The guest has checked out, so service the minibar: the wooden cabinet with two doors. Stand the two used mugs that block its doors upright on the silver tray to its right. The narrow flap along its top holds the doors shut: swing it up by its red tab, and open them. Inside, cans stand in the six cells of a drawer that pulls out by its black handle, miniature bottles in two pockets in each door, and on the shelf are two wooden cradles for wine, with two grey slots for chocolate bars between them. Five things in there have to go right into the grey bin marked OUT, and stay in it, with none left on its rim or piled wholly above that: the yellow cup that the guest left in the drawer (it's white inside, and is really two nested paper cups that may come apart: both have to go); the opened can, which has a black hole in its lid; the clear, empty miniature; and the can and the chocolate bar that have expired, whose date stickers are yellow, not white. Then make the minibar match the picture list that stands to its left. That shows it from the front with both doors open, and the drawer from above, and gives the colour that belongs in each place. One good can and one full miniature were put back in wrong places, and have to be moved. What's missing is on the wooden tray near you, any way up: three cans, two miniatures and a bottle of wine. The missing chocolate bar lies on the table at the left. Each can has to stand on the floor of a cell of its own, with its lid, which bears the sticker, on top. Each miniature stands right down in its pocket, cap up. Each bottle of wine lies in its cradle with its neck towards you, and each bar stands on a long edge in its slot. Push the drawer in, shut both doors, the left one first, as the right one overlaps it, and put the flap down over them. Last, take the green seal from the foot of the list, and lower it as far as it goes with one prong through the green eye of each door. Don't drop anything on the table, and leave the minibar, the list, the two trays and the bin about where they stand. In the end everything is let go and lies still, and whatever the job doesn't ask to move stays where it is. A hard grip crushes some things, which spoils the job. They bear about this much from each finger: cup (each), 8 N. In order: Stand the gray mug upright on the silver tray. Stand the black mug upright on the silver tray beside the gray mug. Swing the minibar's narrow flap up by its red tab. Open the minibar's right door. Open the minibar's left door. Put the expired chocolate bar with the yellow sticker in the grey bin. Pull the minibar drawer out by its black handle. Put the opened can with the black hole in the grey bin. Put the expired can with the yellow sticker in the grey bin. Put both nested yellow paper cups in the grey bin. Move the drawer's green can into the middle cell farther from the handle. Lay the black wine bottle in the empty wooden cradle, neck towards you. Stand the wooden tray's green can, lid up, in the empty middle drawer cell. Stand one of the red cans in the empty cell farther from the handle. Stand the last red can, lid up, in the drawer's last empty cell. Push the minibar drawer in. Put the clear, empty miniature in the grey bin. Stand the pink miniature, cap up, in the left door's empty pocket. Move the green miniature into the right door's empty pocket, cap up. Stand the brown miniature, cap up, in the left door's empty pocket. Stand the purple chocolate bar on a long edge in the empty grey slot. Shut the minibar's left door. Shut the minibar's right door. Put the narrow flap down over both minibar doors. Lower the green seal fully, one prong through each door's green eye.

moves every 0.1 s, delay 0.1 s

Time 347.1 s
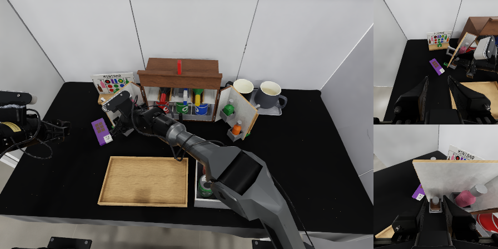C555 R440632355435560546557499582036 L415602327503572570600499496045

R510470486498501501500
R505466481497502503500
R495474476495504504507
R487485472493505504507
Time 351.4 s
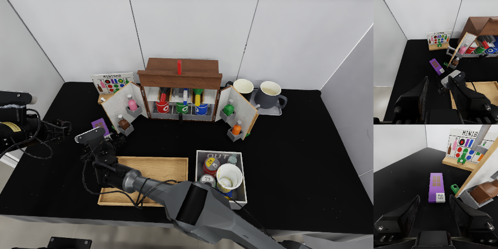C555 R422651343454553571583498555069 L415602327503572570600499496045

R497516515500501501500
R500509511
R501504507
R502501505499501501492
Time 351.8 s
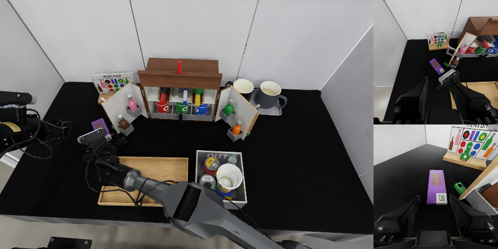C555 R421656346454553571583497555069 L415602327503572570600499496045

R502498505499500501492
R502499504499500501485
R503500504499501501485
R502499503499501501485
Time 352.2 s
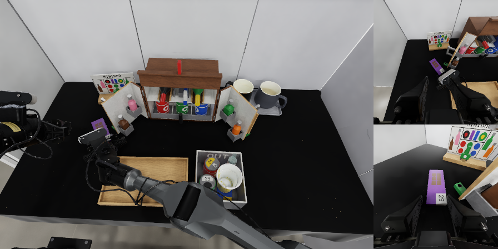C555 R421656346454553571583497555053 L415602327503572570600499496045

R501499502499500501485
R500499500500500501488
R500500500499500501492
R500500500500500500492
